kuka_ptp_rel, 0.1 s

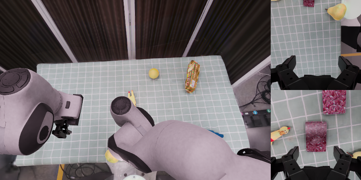R joints 15 12 24 -143 -10 154 97, 357 52 63, 0 0 -100, -100 8 0, 71. L joints 0 -41 0 -154 0 111 44, 320 247 295, -3 1 -100, -100 0 3, 85. Camera 198 -12 915, 38 3 -92, 5 -100 -1

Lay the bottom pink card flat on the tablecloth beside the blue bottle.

R: PTP_REL {A1 0.59, A2 1.62, A3 -0.83, A4 0.27, A5 -1.75, A6 1.15, A7 1.19}
R: GRIP(78.4)
